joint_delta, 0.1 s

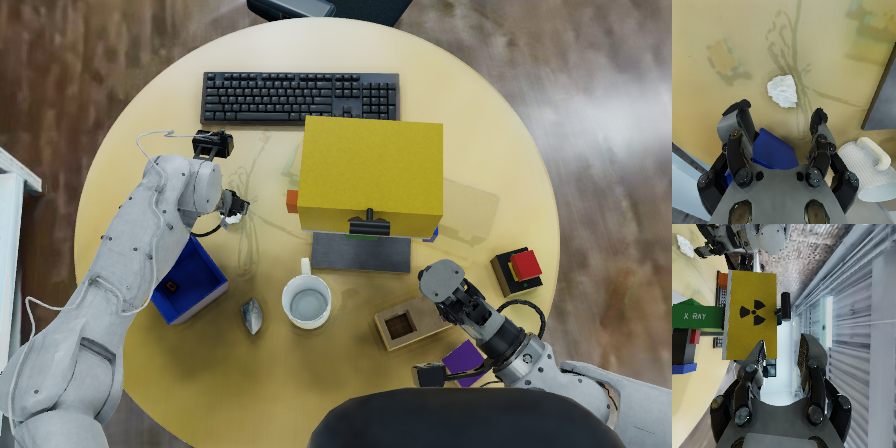R joints -15 -11 -22 -136 -136 26 26, 354 -89 323, 69 72 9, -14 1 99, 45. L joints 27 -61 -31 -60 29 13 -69, 561 254 71, 24 -4 -97, -17 -99 0, 76. Camera 182 41 1030, 33 -1 -94, -2 -100 0

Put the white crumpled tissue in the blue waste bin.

R500500500500500500500501 L494492501513501498499501
